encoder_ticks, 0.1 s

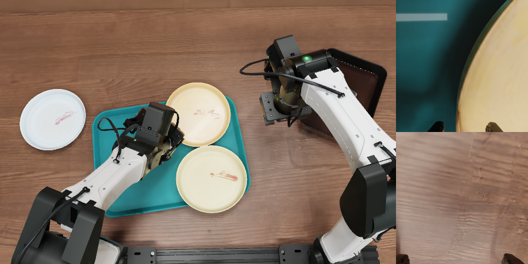R joints 16 104 87 -72 -2 7, 334 -153 130, 4 0 -100, 15 -99 0, 50. L joints -23 89 41 -13 2 -69, 313 108 45, 43 -26 -87, 60 -63 49, 24. Camera 27 41 900, 33 0 -94, -2 -100 -1
2230,3236,3038,1224,2030,2131,50,1786,3060,2514,1901,2076,1261,24

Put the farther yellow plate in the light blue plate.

2230,3236,3038,1224,2030,2131,50,1784,3084,2513,1919,2085,1259,24
